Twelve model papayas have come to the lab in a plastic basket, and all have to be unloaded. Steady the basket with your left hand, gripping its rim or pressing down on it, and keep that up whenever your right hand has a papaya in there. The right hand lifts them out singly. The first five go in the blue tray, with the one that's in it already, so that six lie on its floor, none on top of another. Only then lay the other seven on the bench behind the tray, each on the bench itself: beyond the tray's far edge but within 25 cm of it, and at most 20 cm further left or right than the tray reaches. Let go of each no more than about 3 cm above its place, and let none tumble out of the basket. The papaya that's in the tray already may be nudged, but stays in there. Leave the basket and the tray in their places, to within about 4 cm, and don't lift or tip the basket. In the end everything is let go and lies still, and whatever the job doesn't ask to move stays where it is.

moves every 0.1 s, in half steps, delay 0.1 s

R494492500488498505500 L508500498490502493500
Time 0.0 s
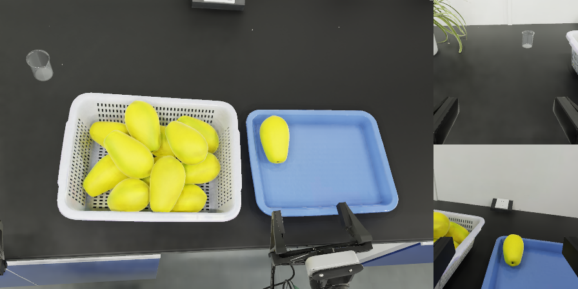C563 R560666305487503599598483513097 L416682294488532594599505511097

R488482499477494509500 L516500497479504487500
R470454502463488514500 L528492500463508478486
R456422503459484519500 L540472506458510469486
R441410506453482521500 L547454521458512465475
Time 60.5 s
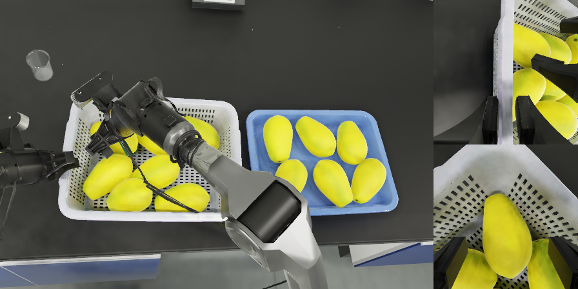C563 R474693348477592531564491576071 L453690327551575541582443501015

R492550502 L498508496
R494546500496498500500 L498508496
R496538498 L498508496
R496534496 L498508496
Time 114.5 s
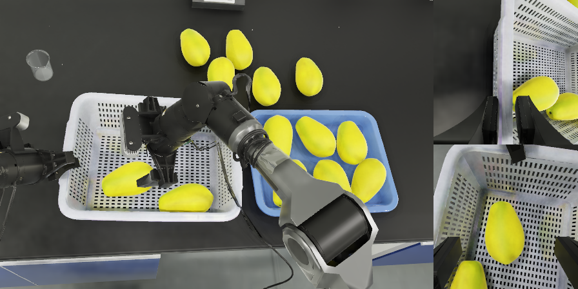C563 R486684329452587495478493597083 L453690327551575541582443501015

R487614491501496484500 L498508496
R487604489499496488500 L498508496
R489584489498496494500 L498508496
R491570489498494496500 L498508496
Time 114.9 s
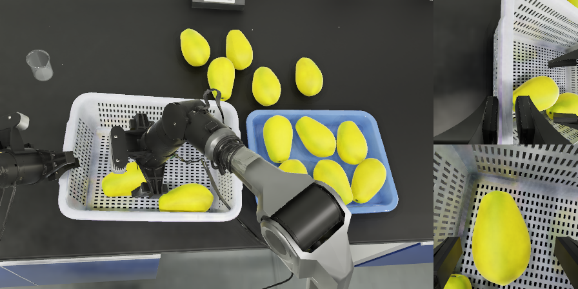C563 R483700328458591495476494597083 L453690327551575541582443501015

R495556490498494496500 L498508496
R497546488496496496500 L498508496
R501530488496496498466 L498508496
R503520488498496498466 L498508496
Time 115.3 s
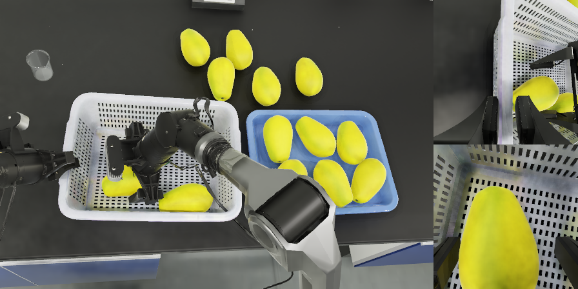C563 R482707328459591494475495597069 L453690327551575541582443501015

R505514490498496498480 L498508496
R505512490498498498483 L498508496
R505512490498498498483 L498508496
R505514490498498498483 L498508496
R509492489496498496490 L498508496
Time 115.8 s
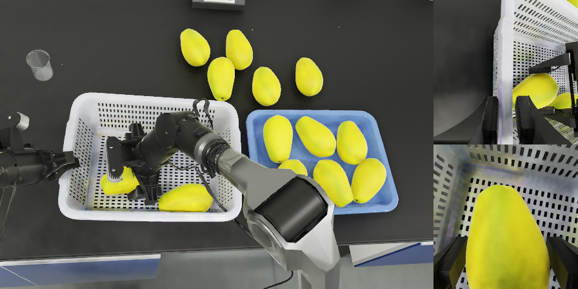C563 R482707328458591494475495597066 L453690327551575541582443501015

R515472485494498496490 L498508496
R517446487494502494490 L498508496
R520420493496506496490 L498508496
R529388512498522496490 L498508496
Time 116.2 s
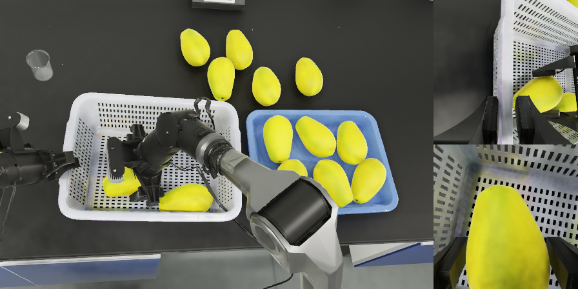C563 R484702326460592492475498597066 L453690327551575541582443501015

R540368529500538498490 L498508496
R559372552500552500490 L498508496
R572384567502558500490 L498508496
R566414564502548502490 L498508496
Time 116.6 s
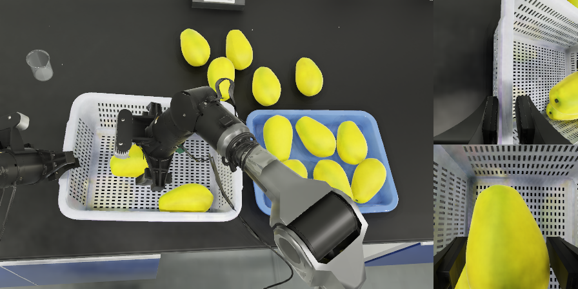C563 R489685331460592500495498600066 L453690327551575541582443501015

R557436556504536502490 L498508496
R534460536504520502490 L498508496
R517474521504510500490 L498508496
R507480510 L498508496
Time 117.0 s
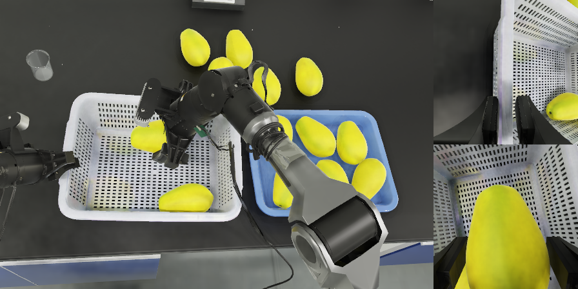C563 R497678338460592507514498599066 L453690327551575541582443501015

R503482508 L498508496
R503482508 L498508496
R503482508 L498508496
R504486506 L498508496
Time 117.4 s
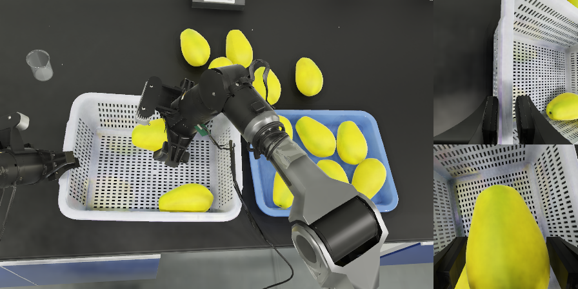C563 R497677338461592508514498599066 L453690327551575541582443501015

R504490506 L498508496
R502496504 L498508496
L498508496
L498508496
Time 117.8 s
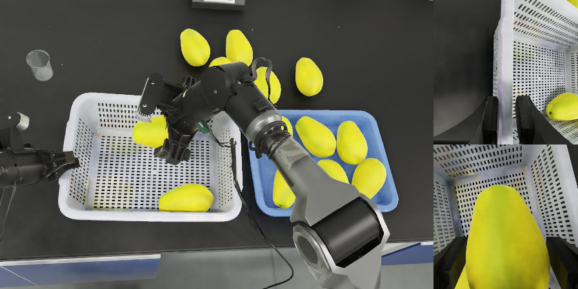C563 R498675339461591509515497599066 L453690327551575541582443501015

L498508496
R523500511500508500490 L498508496
R547498523500516500490 L498508496
R591494544500534500490 L498508496
R623496560500548500490 L498508496
R642494571500560500490 L498508496
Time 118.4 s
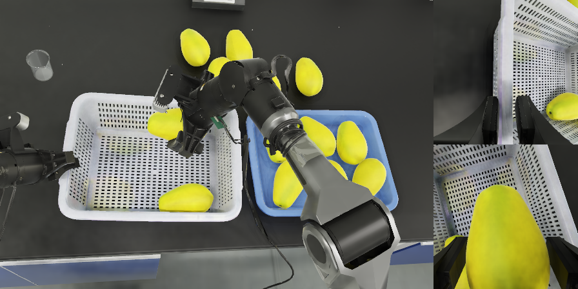C563 R510673345462591515530497595066 L453690327551575541582443501015

R648494575502566502490 L498508496
R649498577504568502490 L498508496
R651502580506568502490 L498508496
R651508580506568502490 L498508496
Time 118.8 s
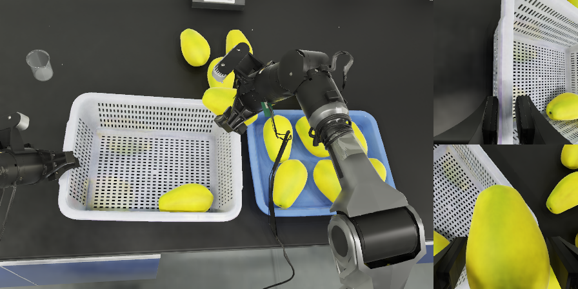C563 R535671357470591529564496577066 L453690327551575541582443501015

R651514582506566502490 L498508496
R651522584506564502490 L498508496
R651528586508564502490 L498508496
R651536586510562503490 L498508496
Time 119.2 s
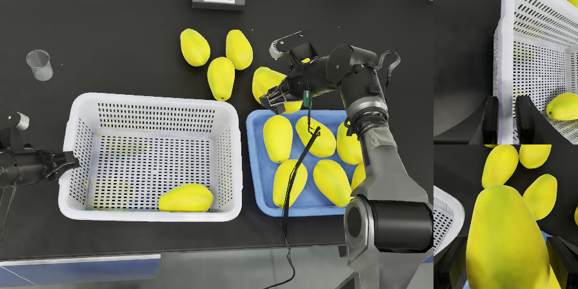C563 R560674369482590539588497548066 L453690327551575541582443501015

R651540586510558501490 L498508496
R651546586512556501490 L498508496
R649550583512554499490 L498508496
R642550577512548499490 L498508496
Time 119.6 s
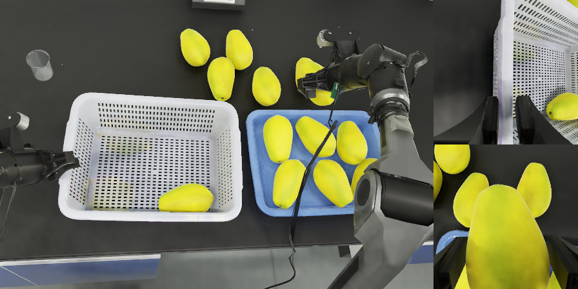C563 R581682379493590544598498520066 L453690327551575541582443501015

R634548572512544499490 L498508496
R616542565512536499490 L498508496
R604536561512530497490 L498508496
R589528556510522495490 L498508496
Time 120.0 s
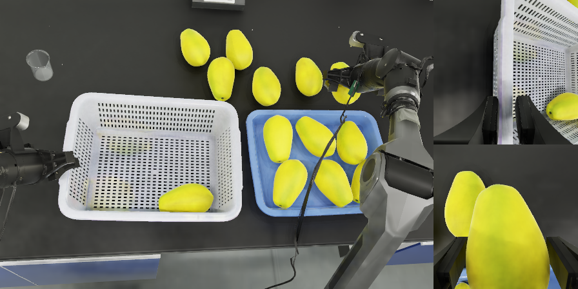C563 R604695390503589545600501493066 L453690327551575541582443501015

R577524553510516493490 L498508496
R557522544510510493490 L498508496
R544522535508506493490 L498508496
R526516528508502495490 L498508496
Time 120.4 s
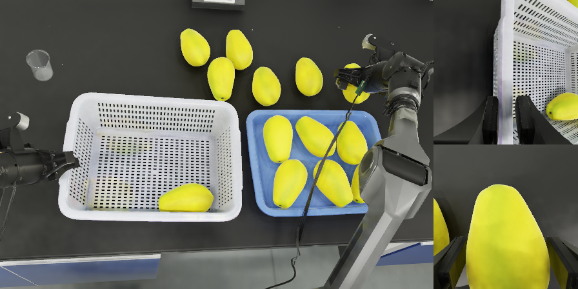C563 R613704396506589545599500485066 L453690327551575541582443501015

R518510527508500493490 L498508496
R512500525510500493490 L498508496
R508492525510500493490 L498508496
R509484521510498493519 L498508496
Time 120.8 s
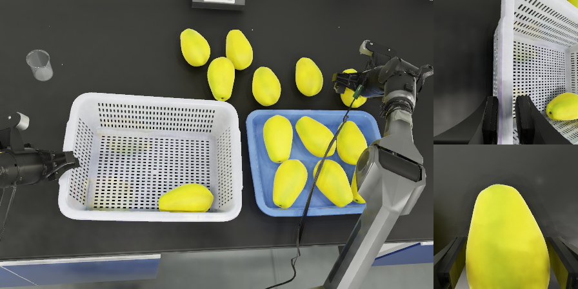C563 R615709397506589545599501485066 L453690327551575541582443501015

R507482518510498493519 L498508496
R507482516508498493513 L498508496
R507476516510498493500 L498508496
R507472516510498493500 L498508496
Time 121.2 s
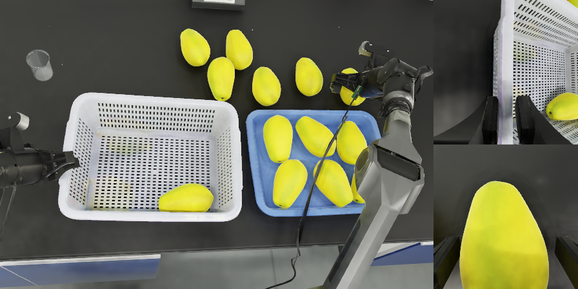C563 R615710397506589544599501485084 L453690327551575541582443501015

R507472516510498493500 L498508496
R504456504508498495500 L498508496
R498440494504500496500 L498508496
R478422471502494496500 L498508496
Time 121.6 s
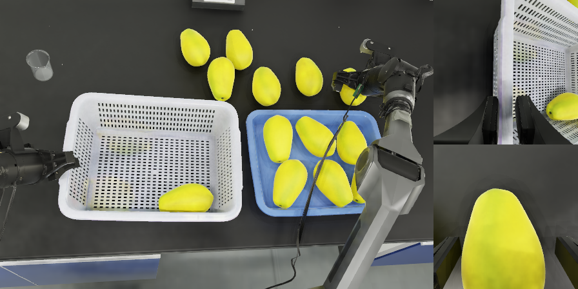C563 R615707399508588547599500485084 L453690327551575541582443501015

R457418449498488498500 L498508496
R418428425496470498500 L498508496
R387438411494456498500 L498508496
R364456405494444498500 L498508496
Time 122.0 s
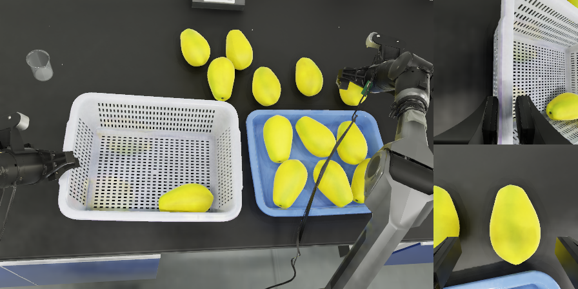C563 R606691387504588548600497497084 L453690327551575541582443501015

R355470407496440498500 L498508496
R354486405496436500500 L498508496
R354496403496434500500 L498508496
R354502403496432502500 L498508496
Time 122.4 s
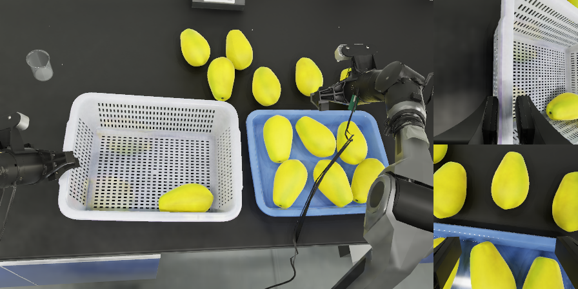C563 R584683371489588546594495533084 L453690327551575541582443501015

R356506403494430502500 L498508496
R360508405494428502500 L498508496
R360512401490428503500 L498508496
R364516399488428503494 L498508496
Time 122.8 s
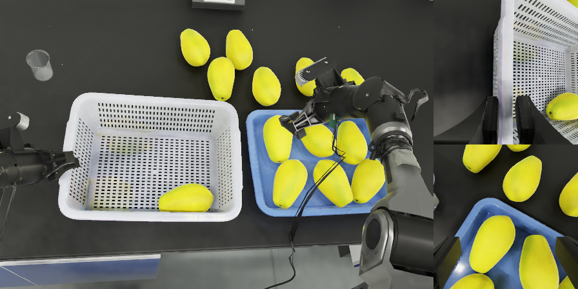C563 R565679359475587543577491563084 L453690327551575541582443501015

R366518400488428505494 L498508496
R372518402488428505500 L498508496
R374518402486428505500 L498508496
R378518402486428505500 L498508496
